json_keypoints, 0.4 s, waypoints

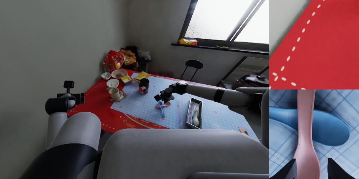R 480 -191 67, 1 1 -100, 92 40 1, 26. L 410 468 200, 70 33 -63, 25 -94 -22, 89. Base. Camera 61 59 627, 71 1 -71, 1 -100 0
{"right": {"points": [478.2, -191.8, 186.7, 458.5, -199.9, 66.3, 501.0, -181.6, 67.0]}, "left": {"points": [326.0, 428.1, 275.9, 423.6, 416.0, 188.1, 396.7, 519.2, 211.9]}, "base": [0.0, 0.0, 0.000]}

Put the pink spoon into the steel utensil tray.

{"right": {"points": [476.8, -194.2, 173.2, 455.1, -203.2, 53.2, 498.5, -185.0, 53.2]}, "left": {"points": [326.1, 428.1, 275.9, 423.7, 416.0, 188.1, 396.8, 519.2, 212.0]}}
